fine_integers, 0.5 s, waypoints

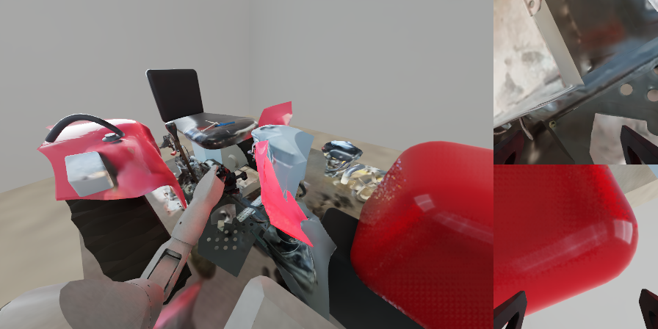R 392 -215 597, 81 0 -59, 27 89 37, 89. L 596 479 195, 51 -7 -85, -64 -69 -33, 79. Base. Head 33 35. Camera 111 79 799, 69 45 -57, 54 -84 -1
39203,-21473,59662,5254,21553,2711,8907,59615,47874,19512,-26540,11546,-7800,7885,0,0,0,5706,6126

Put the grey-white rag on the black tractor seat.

39203,-21478,59662,5255,21552,2712,8986,55242,49245,6900,-28327,14183,-2895,8035,-4,-2,3,5706,6122
